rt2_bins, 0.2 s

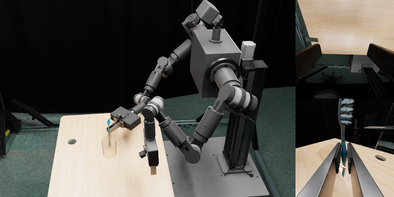R 556 107 125, 74 66 -8, 66 -75 -3, 10. L 367 417 150, -5 0 -100, 4 -100 0, 86. Camera 508 1559 1309, -9 -82 -56, -99 11 0

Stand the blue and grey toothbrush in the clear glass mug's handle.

0 128 128 127 128 128 128 255 128 128 128 128 128 128 0
